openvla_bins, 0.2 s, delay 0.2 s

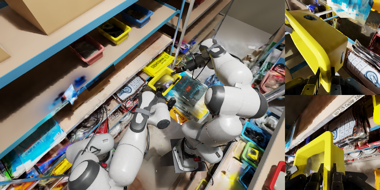R 233 -162 1054, -81 34 47, 46 -12 88, 19. L 98 -40 996, -2 -53 84, -42 77 48, 21. Camera 1198, -1 -46 -89

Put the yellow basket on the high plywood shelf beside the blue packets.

128 129 129 128 128 129 170 128 127 127 129 129 127 0
